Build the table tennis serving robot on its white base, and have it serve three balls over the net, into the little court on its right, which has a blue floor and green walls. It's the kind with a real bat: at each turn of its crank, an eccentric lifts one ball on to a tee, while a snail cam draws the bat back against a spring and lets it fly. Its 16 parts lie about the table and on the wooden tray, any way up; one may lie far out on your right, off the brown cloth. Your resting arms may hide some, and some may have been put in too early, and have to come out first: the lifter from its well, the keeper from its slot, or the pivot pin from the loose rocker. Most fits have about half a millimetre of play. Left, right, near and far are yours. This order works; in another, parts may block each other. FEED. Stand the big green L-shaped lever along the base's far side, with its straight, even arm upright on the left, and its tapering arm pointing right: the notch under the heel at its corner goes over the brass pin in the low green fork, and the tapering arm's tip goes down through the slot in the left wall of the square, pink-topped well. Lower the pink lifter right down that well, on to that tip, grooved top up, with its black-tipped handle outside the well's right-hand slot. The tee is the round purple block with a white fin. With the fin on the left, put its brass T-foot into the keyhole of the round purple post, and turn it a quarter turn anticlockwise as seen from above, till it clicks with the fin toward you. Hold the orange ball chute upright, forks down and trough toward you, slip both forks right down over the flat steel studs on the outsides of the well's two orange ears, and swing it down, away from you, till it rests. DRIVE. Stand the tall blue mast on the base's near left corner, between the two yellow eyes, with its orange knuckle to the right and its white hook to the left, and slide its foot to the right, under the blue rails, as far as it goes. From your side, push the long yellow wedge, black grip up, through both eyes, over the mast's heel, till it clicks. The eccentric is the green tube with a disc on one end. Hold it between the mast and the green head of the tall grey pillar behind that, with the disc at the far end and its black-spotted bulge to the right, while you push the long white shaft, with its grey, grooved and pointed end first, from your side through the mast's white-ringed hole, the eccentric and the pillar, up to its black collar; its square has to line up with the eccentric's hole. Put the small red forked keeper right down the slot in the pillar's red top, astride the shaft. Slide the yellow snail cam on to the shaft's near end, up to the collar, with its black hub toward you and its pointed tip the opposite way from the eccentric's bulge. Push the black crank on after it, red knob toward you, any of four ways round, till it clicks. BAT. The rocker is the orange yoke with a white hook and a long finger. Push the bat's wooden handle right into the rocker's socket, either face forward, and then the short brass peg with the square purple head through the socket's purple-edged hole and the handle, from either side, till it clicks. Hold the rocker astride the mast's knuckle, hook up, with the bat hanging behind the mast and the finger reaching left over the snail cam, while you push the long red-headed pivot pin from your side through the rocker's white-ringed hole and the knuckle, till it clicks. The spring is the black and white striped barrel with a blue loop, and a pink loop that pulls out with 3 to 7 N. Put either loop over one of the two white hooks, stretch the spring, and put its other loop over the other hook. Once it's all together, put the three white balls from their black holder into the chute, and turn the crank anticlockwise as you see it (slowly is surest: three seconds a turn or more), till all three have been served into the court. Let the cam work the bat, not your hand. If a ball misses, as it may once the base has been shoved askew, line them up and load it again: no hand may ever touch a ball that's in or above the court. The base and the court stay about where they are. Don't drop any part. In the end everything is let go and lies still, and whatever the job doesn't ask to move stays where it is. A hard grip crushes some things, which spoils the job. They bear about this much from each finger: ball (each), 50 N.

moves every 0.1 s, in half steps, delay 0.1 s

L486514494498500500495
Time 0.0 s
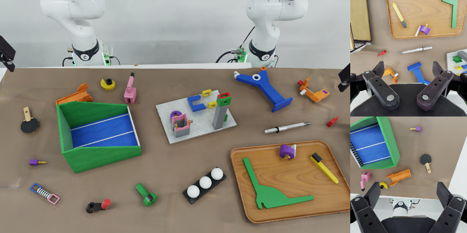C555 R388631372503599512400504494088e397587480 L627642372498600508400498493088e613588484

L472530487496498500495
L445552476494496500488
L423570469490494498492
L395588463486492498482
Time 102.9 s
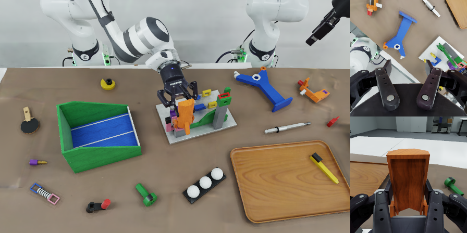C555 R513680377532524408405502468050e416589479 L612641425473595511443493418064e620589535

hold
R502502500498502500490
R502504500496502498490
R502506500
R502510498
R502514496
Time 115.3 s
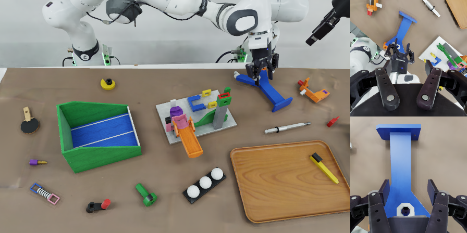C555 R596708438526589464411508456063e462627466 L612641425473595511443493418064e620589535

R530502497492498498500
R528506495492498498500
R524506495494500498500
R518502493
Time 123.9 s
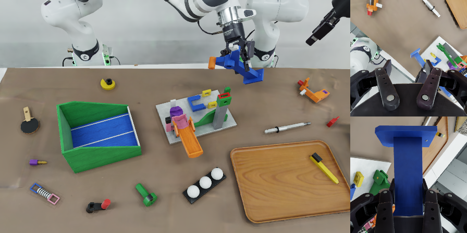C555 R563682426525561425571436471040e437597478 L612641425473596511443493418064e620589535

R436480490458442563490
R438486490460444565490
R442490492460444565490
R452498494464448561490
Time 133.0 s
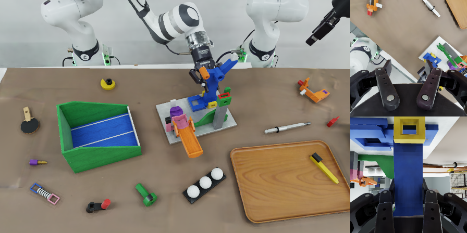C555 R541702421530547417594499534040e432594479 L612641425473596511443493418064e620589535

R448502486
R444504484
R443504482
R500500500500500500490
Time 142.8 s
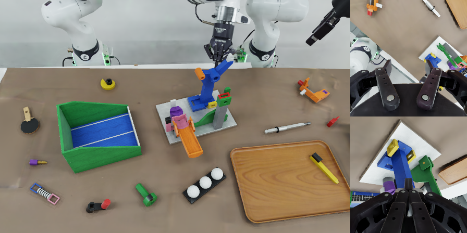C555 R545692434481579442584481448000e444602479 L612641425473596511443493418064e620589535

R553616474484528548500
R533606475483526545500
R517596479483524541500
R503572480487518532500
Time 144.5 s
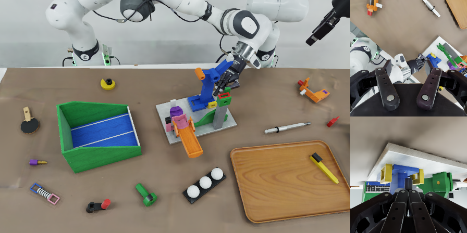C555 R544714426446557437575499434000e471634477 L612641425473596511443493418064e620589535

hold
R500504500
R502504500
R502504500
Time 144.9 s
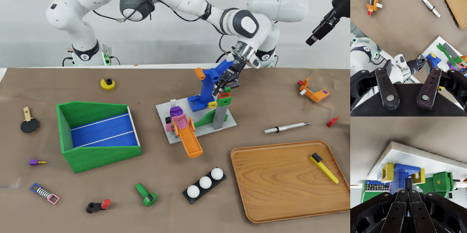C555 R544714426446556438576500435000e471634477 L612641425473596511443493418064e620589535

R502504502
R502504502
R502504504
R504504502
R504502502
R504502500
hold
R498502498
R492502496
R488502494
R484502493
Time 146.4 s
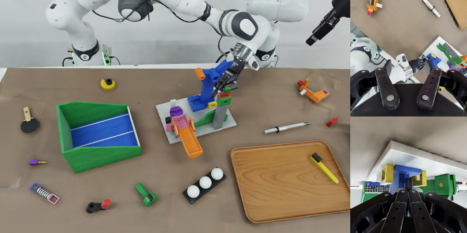C555 R542715424446558439575501434000e469632475 L612641425473596511443493418064e620589535

R472496497
R470496497
R472498497
R470498497
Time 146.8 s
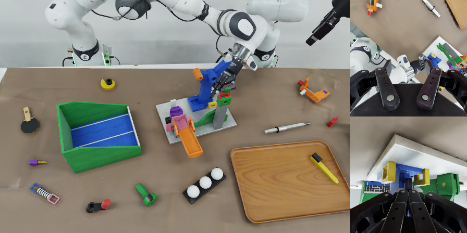C555 R540715424446558439576502435000e468630475 L612641425473596511443493418064e620589535

R470498497
R470498497
R464498495494502500500
R458498495494504500500
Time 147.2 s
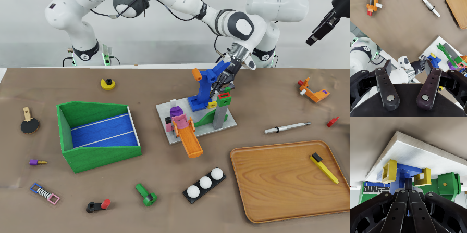C555 R540715423448559438577501436000e466628474 L612641425473596511443493418064e620589535

R456498493494504502500
R450498490494506504500
R500500500500500500500
hold
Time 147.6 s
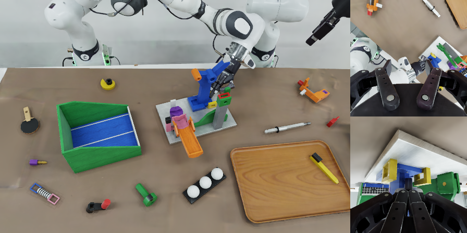C555 R540715423450560438578500437000e465626474 L612641425473596511443493418064e620589535

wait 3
R514500504
R530500509
R546500515
R555502520
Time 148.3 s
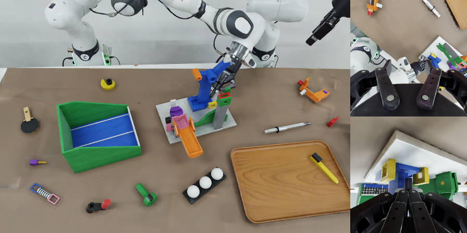C555 R542714424451561438578499437000e466627474 L612641425473596511443493418064e620589535

R545490523
R533476523500500504500
R517446527504500506500
R505420532506500506500
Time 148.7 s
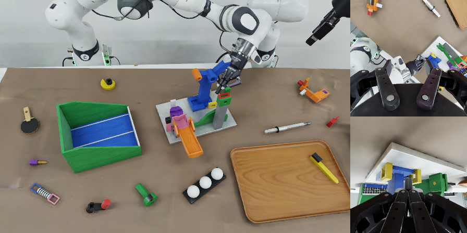C555 R547711428450562439578501437000e469630477 L612641425473596511443493418064e620589535

R489388544512502506500
R474362553514502506500
R454342555518504507500
R436332552520504507500
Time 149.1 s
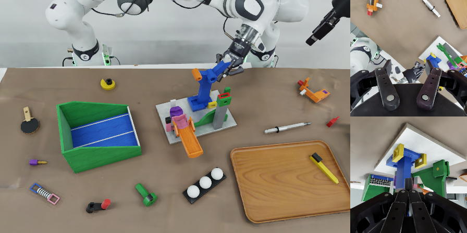C555 R546695435447565445577507436000e466625479 L612641425473596511443493418064e620589535

R417336543524504505500
R401344535526504505500
R381356524526506503500
R369364518526506501500
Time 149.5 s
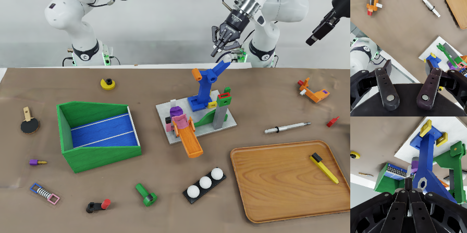C555 R535670442445572457574518435000e456611480 L612641425473596511443493418064e620589535

R358374511524506497500
R348380509522506493500
R338390505518506489500
R332398498517506485500
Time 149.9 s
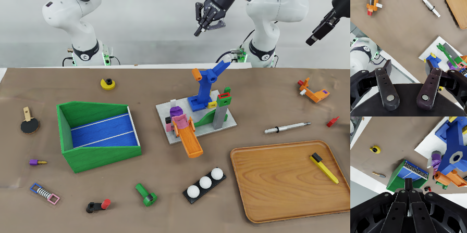C555 R516650444447581473572526436000e438597483 L612641425473596511443493418064e620589535

R328410492513504478500
R322418488511504476500
R316428482505504472500
R313436478503504470500
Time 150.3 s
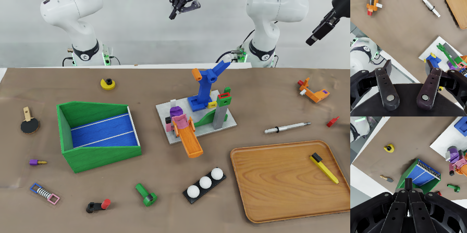C555 R494635443457589484574524437000e416586498 L612641425473596511443493418064e620589535

R309446476499502468500e345502665
R309456474497502466500e353520651
R313470472493500466500
R317480472493498466500
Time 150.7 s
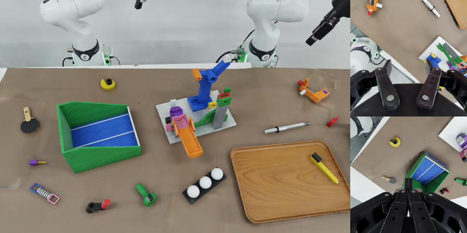C555 R467624437471595485575513436000e397586518 L612641425473596511443493418064e620589535

R321496470493496474500
R325506466493496478500
R331524456492496486500
R332536444492496494500
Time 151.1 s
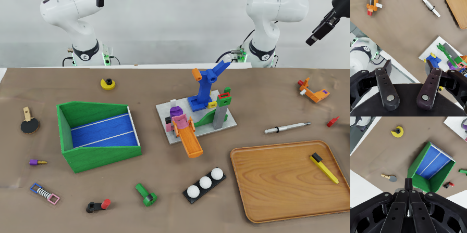C555 R441621432484597484577502436000e383591531 L612641425473596511443493418064e620589535

R338554435492498500500
R348568431494498504500
R374578434494498504500
R396582439494498506500
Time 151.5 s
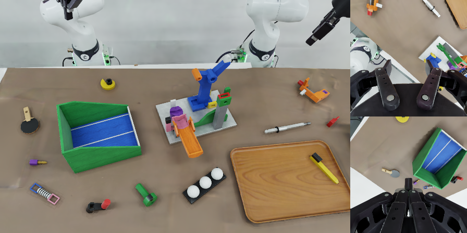C555 R419629421486598484577500436000e378594535 L612641425473596511443493418064e620589535

R422578449494498506500
R437572458494498506500
R457548473494498506500
R468528485494498506500
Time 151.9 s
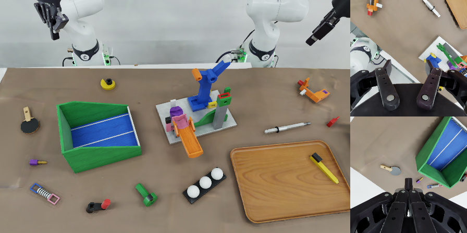C555 R411640415487598484577500436000e376595535 L612641425473596511443493418064e620589535

R476510491494498506500
R480502493492498506500
R480500493492498506500
R478502493494498506500
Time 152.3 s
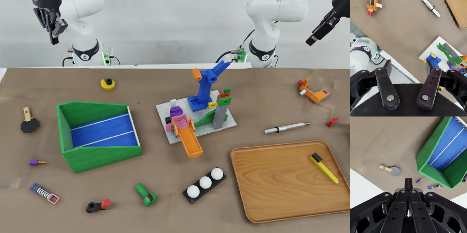C555 R410641414486598483577500436000e376595535 L612641425473596511443493418064e620589535

R482502497494498506500
R488502502
R494502504
R498500504
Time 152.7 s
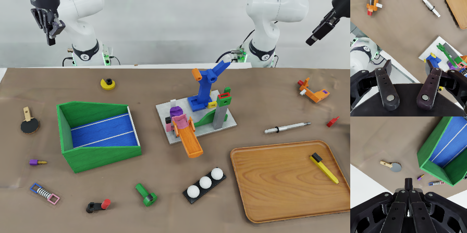C555 R408641414484597481577500437000e376595536 L612641425473596511443493418064e620589535

hold
hold
hold
hold
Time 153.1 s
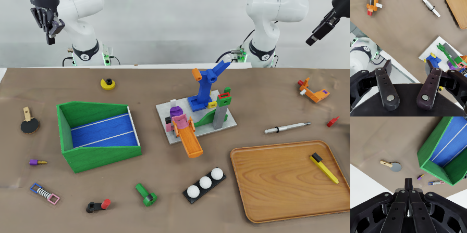C555 R408641414484597480578500437000e375596537 L612641425473596511443493418064e619589535

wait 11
L502508488498494492500
L507516476499488482500
L509528460497482468495
L518540451498478454495
L524556439496476440491
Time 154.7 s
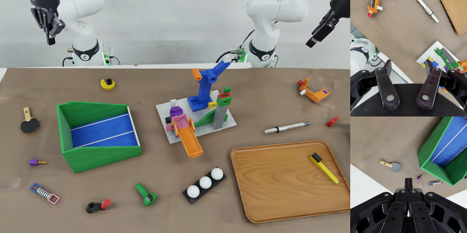C555 R408642414484597480578500437000e375596537 L611642421481598508449497414059e618589534

L528566429494474430500
L531574423489476422493
R500496498 L531578419485478417500
L533584417479488417493
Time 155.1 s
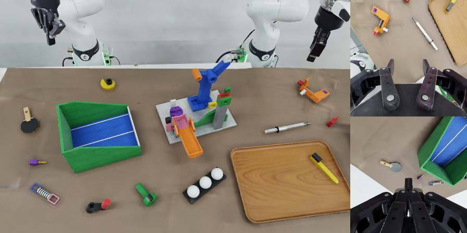C555 R408642414484597480578500437000e375596537 L613650411517599501463507407052e612587530

L533588415475496417500
L535598411471512421492
L533606407468524425495
L533620401470542439494
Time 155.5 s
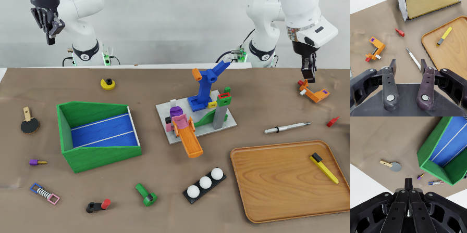C555 R408641414484597480578500437000e375596537 L615662398555582485465506406043e606586523

L533632399474556451500
L535644401483568471500
L537650407492572486500
L539646417502566500500
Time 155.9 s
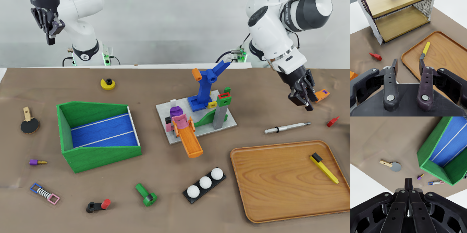C555 R408641414484597480578500437000e375596537 L619681381561565454438502421042e605585514

L538642425510560508500
L536628433514546510500
L534618437516536511500
L530594439512524506500
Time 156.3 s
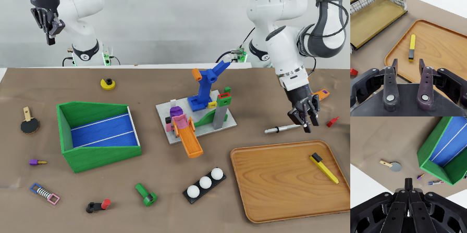C555 R408641414484597480578500437000e375596537 L624699373543569442420500440042e608585500

L526578441508514502500
L519554455504510500500
L511534470502508500500
L509520482502506500500
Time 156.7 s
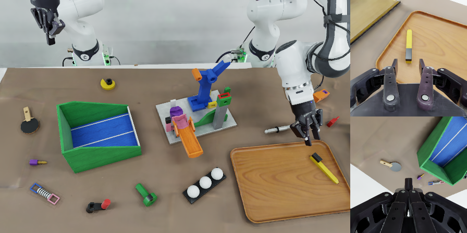C555 R408641414484597480578500437000e375596537 L626707367539571442418500443042e611587488

L510512490
L512510494
L512510494
L510512496
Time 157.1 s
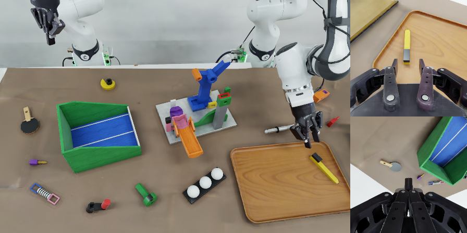C555 R408641414484597480578500437000e375596537 L626707366539571442417500444042e612587487

L506510496
L502510496
L498506496
hold
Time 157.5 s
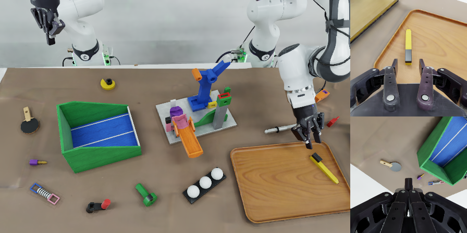C555 R408641414484597480578500437000e375596537 L627709365538572442416500445042e612587485

hold
L498496500
L498496502
L498496502
L500496502
L500496502
L500496502
L500496502
L500496502
L500496502
L500496502
L500496502
L500496502
L500496502
L504508494
L511520484
L517532475
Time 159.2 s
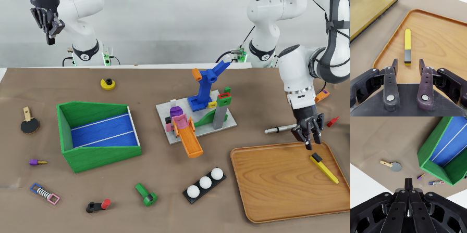C555 R408641414484597480578500437000e375596537 L627709365538572442416500446042e613588484

L523544467
L527552463
L527556463
L523552467
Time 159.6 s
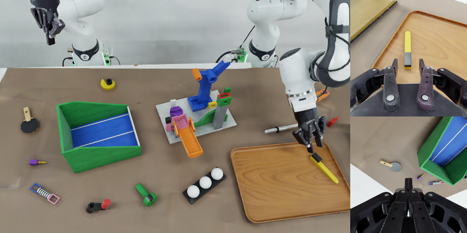C555 R408641414484597480577500437000e375596537 L629711362538571441416500446042e613589481

L519544471
L513532476
L511524482
L510518488
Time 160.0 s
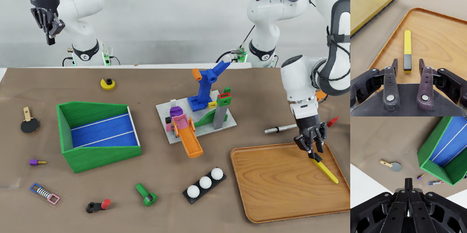C555 R408641414484597480578500437000e375596537 L631715359538572441416500446042e615591476

L510518490
L508518492
L508518492
L508518492
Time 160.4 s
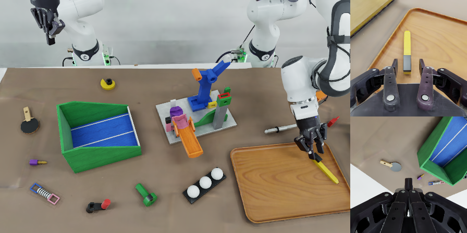C555 R408641414484597480578500437000e375596537 L631715359538572441416500446042e615591475

L506514494
L504508496500500498460
L500502498500500498460
L498498500500500498460
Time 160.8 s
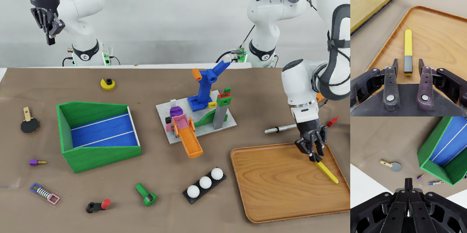C555 R408641414484597480578500437000e375596537 L632718358539572442416501445024e616592473

L498494500500500500476
L496494502500500500484
L496496502500500500484
L496496502500500500484
L496496502
L496496502
L498496502
L498496502
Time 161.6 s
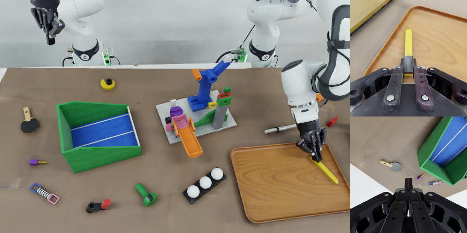C555 R408641414484597480578500437000e375596537 L632718358539572442416501445016e616592473

L500496504
L500496504
L500496504
L500496504
L500496504
L500498504
L500500504
L500502504
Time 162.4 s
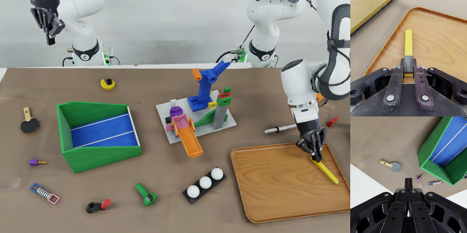C555 R408641414484597480578500437000e375596537 L632717358539571442416501445016e616592473

L502502506
L502502504
hold
hold
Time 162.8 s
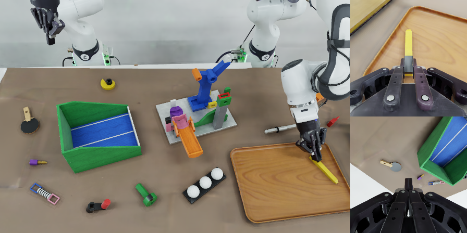C555 R408641414484597480578500437000e375596537 L632717358539572442417500445016e616592474

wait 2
L500478500
L500458500
L500422500
L498394502
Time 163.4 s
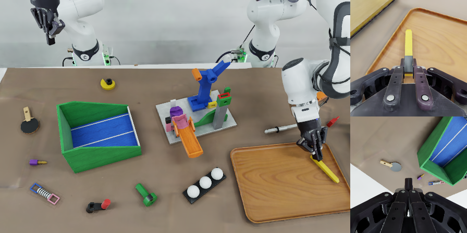C555 R408641414484597480578500437000e375596537 L632713358540572443417502444016e615590477

L490364514
L481344525496506502490
L460340555496508502490
L441344578496508500490
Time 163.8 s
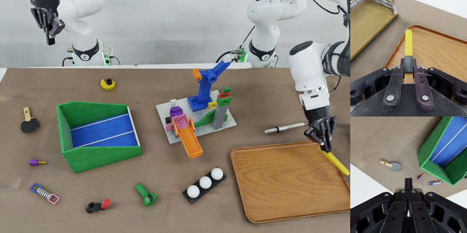C555 R408641414484597480578500437000e375596537 L630692359538572443416501445016e611586492

L419366605496508500490
L406386623496508498490
L395410637498508498490
L391428643498508498490
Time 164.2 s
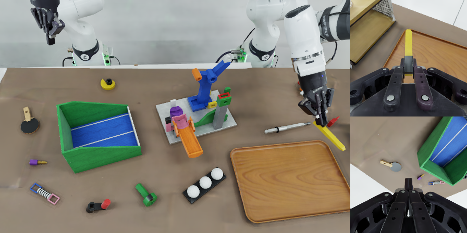C555 R408641414484597480577500437000e375596537 L616673373536572441414500448016e607586518

L387444644498508498490
L387454644496508498490
L385464642496508498490
L385470640494508498490
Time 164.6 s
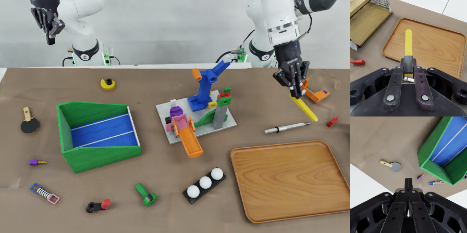C555 R408641414484597480577500437000e375596537 L600668392534573441413500451016e609591540

L385480638494508498490
L385484636492508498490
L384494632490506500490
L382498630490504500490
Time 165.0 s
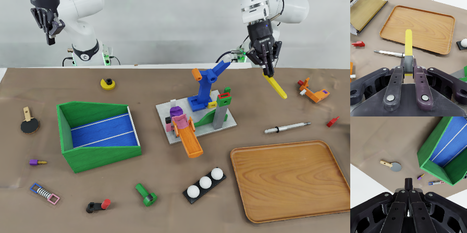C555 R408641414484597480577500437000e375596537 L582667414532574440411502455016e618601556

L380508626490504500490
L378514624490506502490
L376522620490506502490e534504493
L374528618492506502490e517488483
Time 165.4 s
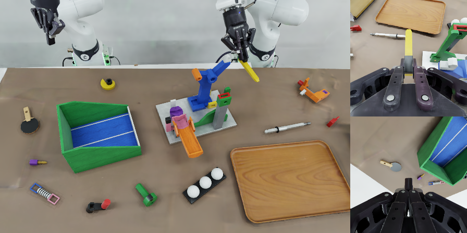C555 R408641414484597480577500437000e375596537 L562672437530572438409503459016e627607562

L370538614492506502490
L362550612496508502490
L358572605498508502490
L357592603502506502490
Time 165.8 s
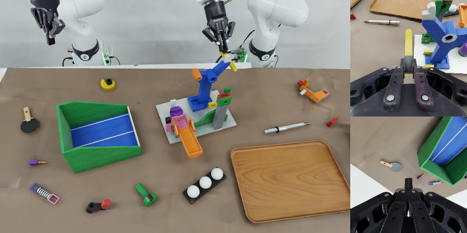C555 R408641414484597480577500437000e375596537 L547679455528569433407501462016e627606561

L365616586504506502490
L374634568506506504490
L397636535508506504490
L420632511508506504490
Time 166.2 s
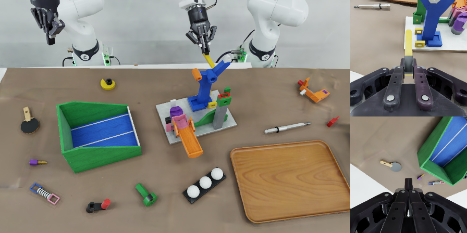C555 R408641414484597480577500437000e375596537 L534697466527568432406502465016e616601556

L440602490506506506490
L453578480504506506490
L463550473504506508490
L469534465502506508490
